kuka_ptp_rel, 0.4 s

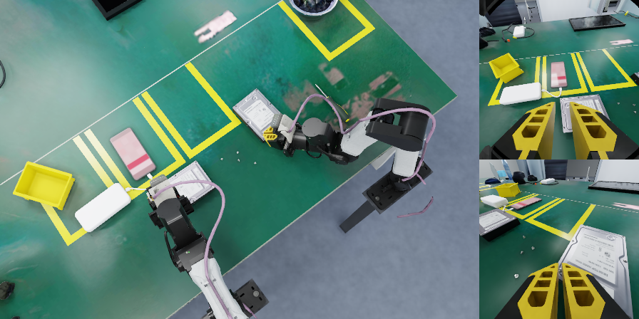R joints 34 104 25 57 0 0, 339 -79 47, 76 52 -38, 56 -83 -1, 4. L joints -6 62 37 -7 0 0, 345 273 174, 85 -9 -52, -11 -99 0, 20. Camera -20 297 1413, 24 -18 -95, -60 -80 0

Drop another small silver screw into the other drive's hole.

R: PTP_REL {A1 0.07, A2 0.04, A3 -0.06, A4 0.20, A5 0.06, A6 0.04}
R: GRIP(0.0)
L: GRIP(20.4)
